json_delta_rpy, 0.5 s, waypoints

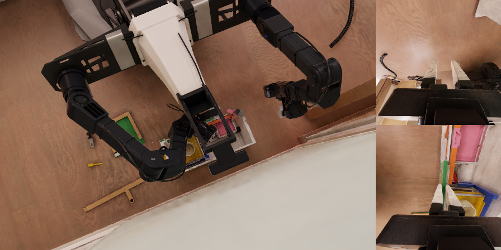R 166 15 172, 1 26 -97, 100 -3 0, 7. L 166 327 219, -28 2 -96, -22 -98 4, 29. Camera 328 -115 1494, -13 6 -99, 42 91 0

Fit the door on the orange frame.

{"right": {"position": {"x": 0.1, "y": 16.1, "z": -0.9}, "rotation": {"roll": 0.0, "pitch": 0.0, "yaw": -0.3}, "grip": 0.00}, "left": {"position": {"x": 0.1, "y": 0.0, "z": 0.0}, "grip": 0.29}}
